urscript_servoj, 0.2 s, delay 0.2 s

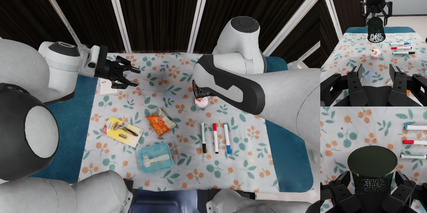R joints 15 -2 0 -138 2 135 51, 470 -122 203, 0 3 -100, -99 -12 0, 81. L joints 32 5 -14 -137 -61 103 97, 457 185 232, 5 -89 -45, -100 -5 0, 50. Camera 98 36 890, 35 5 -94, 11 -99 -2
servoj([0.2573, -0.0428, -0.0053, -2.4044, 0.0330, 2.3631, 0.8964]) # right
rq_move(11) # right
servoj([0.5538, 0.0898, -0.2459, -2.3850, -1.0693, 1.7969, 1.6938]) # left
rq_move(104) # left

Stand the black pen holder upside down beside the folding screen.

servoj([0.2628, 0.0479, 0.0145, -2.3446, -0.3179, 2.3229, 1.1895]) # right
rq_move(130) # right
servoj([0.5876, -0.1045, -0.2035, -2.4439, -0.8458, 1.8518, 1.5768]) # left
rq_move(0) # left
